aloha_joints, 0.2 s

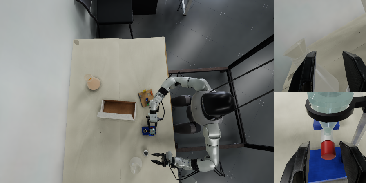R joints -63 -30 60 22 48 8 37, 313 84 81, 14 93 -34, 99 -15 -2, 35. L joints -7 71 -31 15 -40 -46 14, 336 263 137, 95 -31 10, -22 -84 -49, 31. Camera 417 89 1143, -2 -25 -97, -100 10 0
[-0.127, 1.247, -0.546, 0.259, -0.690, -0.806, 0.249, 0.37, -1.097, -0.528, 1.055, 0.390, 0.839, 0.148, 0.653, 0.42]

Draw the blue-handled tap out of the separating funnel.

[-0.113, 1.226, -0.547, 0.347, -0.450, -0.914, 0.298, 0.36, -1.125, -0.437, 1.074, 0.491, 0.798, 0.124, 0.630, 0.44]
